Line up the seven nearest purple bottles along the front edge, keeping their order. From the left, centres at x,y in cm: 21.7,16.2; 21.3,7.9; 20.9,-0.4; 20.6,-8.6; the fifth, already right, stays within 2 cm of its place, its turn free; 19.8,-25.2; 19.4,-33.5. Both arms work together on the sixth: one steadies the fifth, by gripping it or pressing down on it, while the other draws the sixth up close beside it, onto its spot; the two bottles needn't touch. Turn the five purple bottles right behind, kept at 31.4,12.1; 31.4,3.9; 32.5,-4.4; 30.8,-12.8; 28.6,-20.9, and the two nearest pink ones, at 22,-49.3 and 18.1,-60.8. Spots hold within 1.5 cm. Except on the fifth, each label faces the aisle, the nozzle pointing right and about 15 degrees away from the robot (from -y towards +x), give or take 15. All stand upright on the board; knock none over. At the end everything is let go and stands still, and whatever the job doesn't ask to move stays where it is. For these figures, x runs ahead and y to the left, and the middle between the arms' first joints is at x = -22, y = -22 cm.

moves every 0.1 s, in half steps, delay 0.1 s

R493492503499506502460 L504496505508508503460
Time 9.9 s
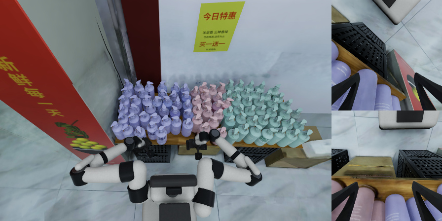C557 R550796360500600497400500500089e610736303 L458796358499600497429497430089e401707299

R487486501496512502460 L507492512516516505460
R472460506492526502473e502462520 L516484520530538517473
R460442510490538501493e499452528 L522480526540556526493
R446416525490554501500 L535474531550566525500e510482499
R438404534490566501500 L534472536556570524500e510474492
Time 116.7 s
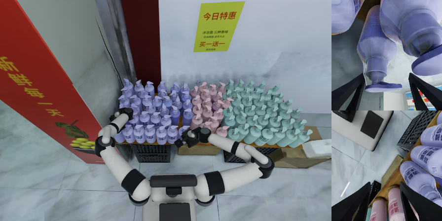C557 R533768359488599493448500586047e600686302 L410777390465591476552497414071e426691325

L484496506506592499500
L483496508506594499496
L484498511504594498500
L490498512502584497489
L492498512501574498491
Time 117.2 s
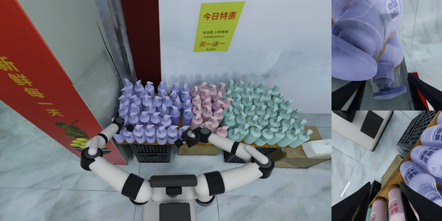C557 R533768359488599493448500586047e600686302 L409778392463592510472499404066e418686310

L495498511503550499485
L492496509503530502490
L491494506503514502495
L495494504
L493494503
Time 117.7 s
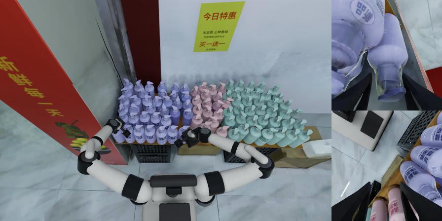C557 R533768359488599493448500586047e600686302 L409779393469593521442500419049e416685307

L495494504
L495494504
L495494504
L496496502
L496498502
hold
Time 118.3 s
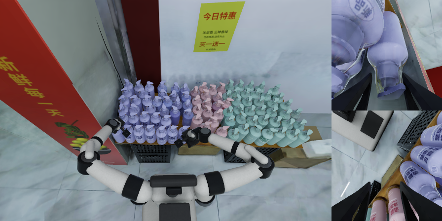C557 R533768359488599493448500586047e600686302 L408779394469592522442500419049e416685306

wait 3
L500498500
hold
L500498500500500500473
L500498500500500500473
L500498500500500500484
L500500500500500500492
L500500500500500500492
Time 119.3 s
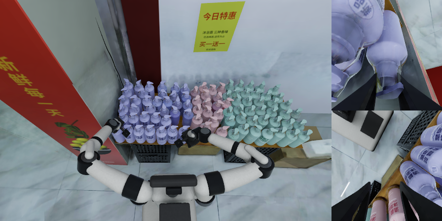C557 R533768359488599493448500586047e600686302 L408778394469592522442500419030e416685306

L500498500500500500492
L500490500
L500484500
L500478500500492500490
L499474502500482500490
L500474507503462499490
L503476514504446500490
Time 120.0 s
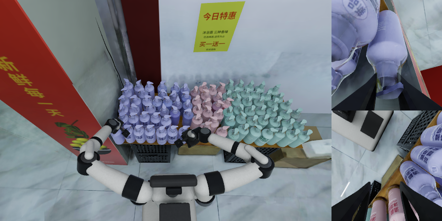C557 R533768359488599493448500586047e600686302 L406778391467593516450497414030e416685307

L510478518506426502490
L514486516504414500490
L511490512503410499490
L508492510503408499490
L505492510502420501490
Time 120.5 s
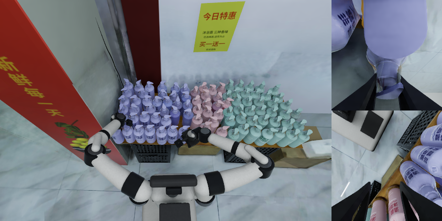C557 R533768359488599493448500586048e600686302 L406776392462592491519498402030e420688316

L510494511502434501490
L511498509503456499490e518524535
L512502508501474498490e510518521
L506504506501488498490
L497502505503494502490
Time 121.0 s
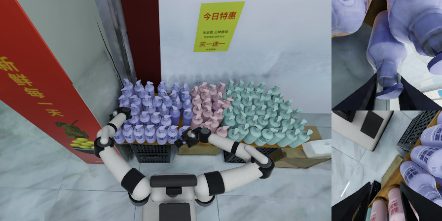C557 R533768359488599493448500586048e600686302 L408777392469592475557497418030e426694327

L497498508
L499498509
L499500509
L500502507
L498502506
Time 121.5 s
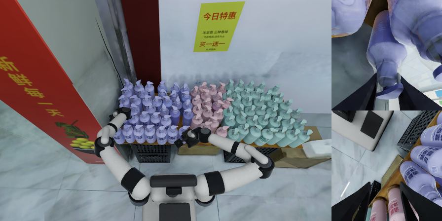C557 R533768359488599493448500586048e600686302 L408778392470592475559498419030e426695327

L500502504
L500500504
L500500504
L500500504
L500500504
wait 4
L498500499500500500520
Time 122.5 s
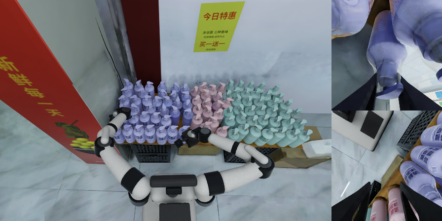C557 R533768359488599493448500586048e600686302 L407778393469592476559499419030e426695327

L498500499500500500520
L500500500500500500515
hold
L502502497
hold
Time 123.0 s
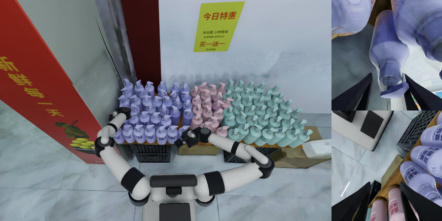C557 R533768359488599493448500586048e600686302 L407778393469592477559500419048e426695327

L504502498
L503488499
L503474499
L503454499
L501442498
L505452484499508497500
L513464473500516496500
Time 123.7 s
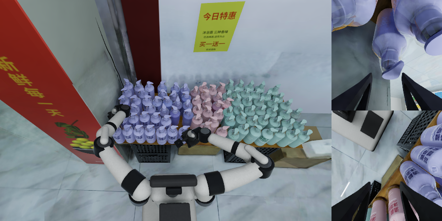C557 R533768359488599493448500586048e600686302 L408769394469592478559500419048e425690324

L527480439504532490500
L538486415507544485500
L543492392507554478500
L544492386508556477500
L543500388505552477500
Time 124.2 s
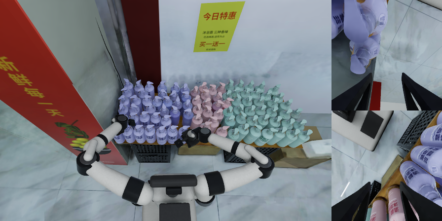C557 R533768359488599493448500586048e600686302 L416765379473596491530499405048e417681305

L541506398503550481500
L527504432503536488500
L520504454501522491500
L509500482502510497500
L508500491
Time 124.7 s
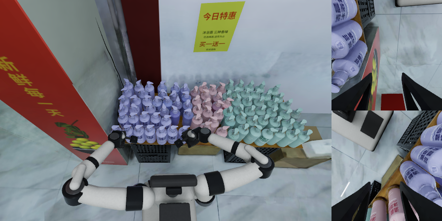C557 R533768359488599493448500586048e600686302 L425766358486599500494499400048e413679277

L502502497
L502502497
L504502498
L504502498
hold
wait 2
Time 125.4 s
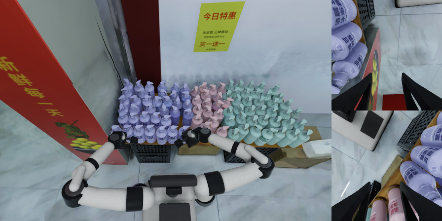C557 R533768359488599493448500586048e600686302 L426766357486599501493500400048e413680276

hold
hold
hold
hold
hold
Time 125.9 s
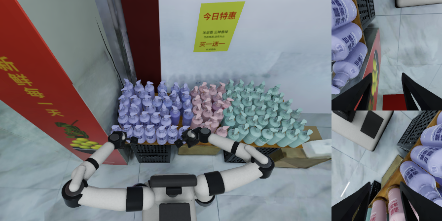C557 R533768359488599493448500586048e600686302 L426766357486599501493500400048e413680276

hold
hold
hold
hold
hold
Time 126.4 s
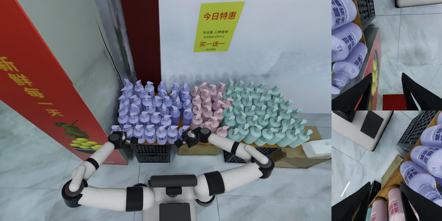C557 R533768359488599493448500586048e600686302 L426766357486599501493500400048e413680276

done
